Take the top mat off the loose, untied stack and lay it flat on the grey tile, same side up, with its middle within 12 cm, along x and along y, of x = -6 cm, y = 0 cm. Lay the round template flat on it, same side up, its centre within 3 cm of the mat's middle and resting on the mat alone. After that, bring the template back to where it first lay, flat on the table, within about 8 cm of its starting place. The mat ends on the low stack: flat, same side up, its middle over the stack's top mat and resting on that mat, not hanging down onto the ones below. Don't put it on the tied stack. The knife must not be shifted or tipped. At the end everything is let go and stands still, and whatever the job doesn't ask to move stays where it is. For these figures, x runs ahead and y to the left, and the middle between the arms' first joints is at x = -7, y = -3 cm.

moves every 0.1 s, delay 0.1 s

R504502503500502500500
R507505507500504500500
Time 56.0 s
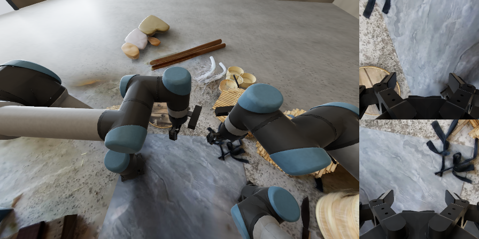C558 R544623299500600504599499511085 L496624314500600499464499407085

R518511516500509500490
R525516523501512501490
R538524534501518501479
R544529539501521501488
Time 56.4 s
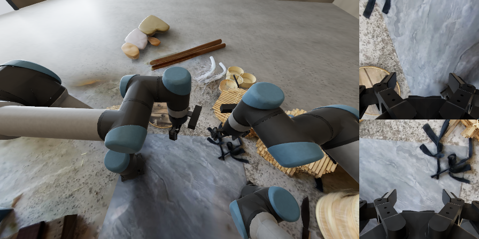C558 R551627305500600505600500499075 L496624314500600499464499407085

R550533545501524501476
R550534545501525501486
R551535547501525502475
R551535546501526502486
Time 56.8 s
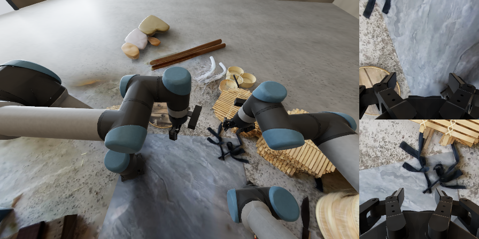C558 R568637321500600507596502471051 L496624314500600499464499407085

R548535542501522501479
R543535538500519501488
R532532528500510501492
R524528521499505501500
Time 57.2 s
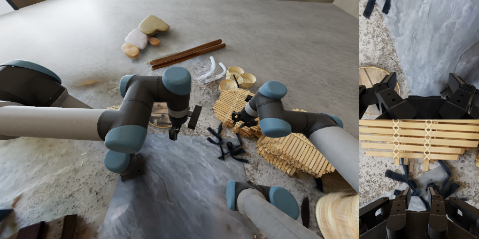C558 R585649337501600509585504447030 L496624314500600499464499407085

R513519510
R509514507
R504507502
R502505500
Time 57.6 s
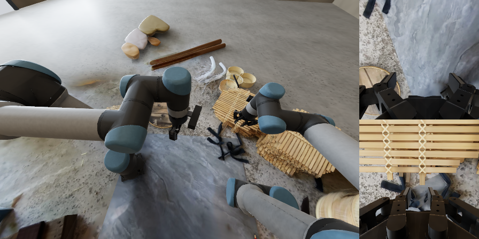C558 R590655342501600508584504445030 L496624314500600499464499407085

R500503498
R500503498
R500502498
R500502498
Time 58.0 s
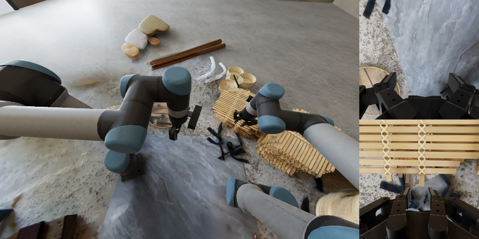C558 R590656342501600508584504445030 L496624314500600499464499407085

hold
hold
hold
hold
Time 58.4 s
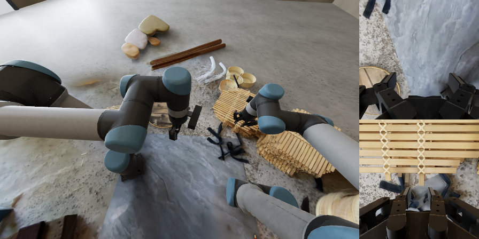C558 R590656341501600508584504445030 L496624314500600499464499407085

R500502501
R501504501
R502511502
R503516503
R503525504500500499500
R504530505
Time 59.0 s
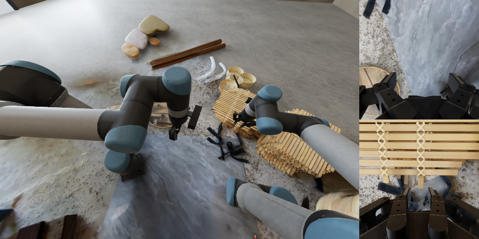C558 R591660342501600508584504445030 L496624314500600499464499407085

R503528504
R502522503
R501514501
R500512500
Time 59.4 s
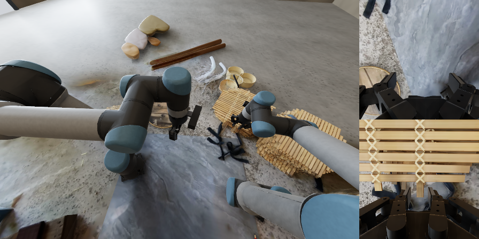C558 R592669343502600508584503445030 L496624314500600499464499407085

R500508500
R500506500
R500503500500500500470
R500502500500500500470
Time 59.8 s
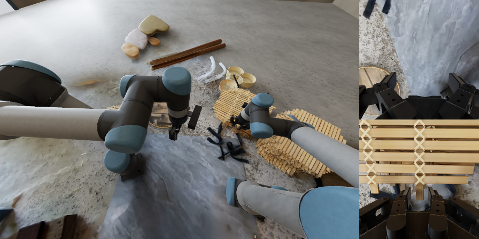C558 R592671344502600508584503445029 L496624314500600499464499407085

R500501500500500500471
R500501500500500500485
R500501500500500500487
R500501500500500500487
